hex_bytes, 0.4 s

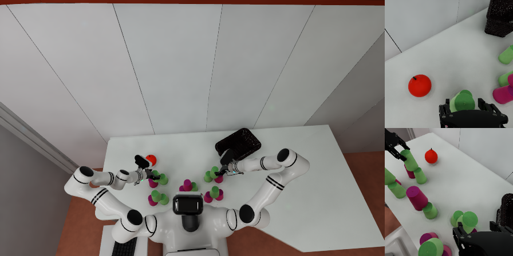R 135 1220 492, -40 87 29, 59 0 80, 62. L -262 1265 482, 30 87 40, 81 0 -59, 62. Camera 1431, -2 84 54, 100 2 0

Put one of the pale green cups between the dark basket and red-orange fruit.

8008008008008008000007FF7FC82F8008008006C8
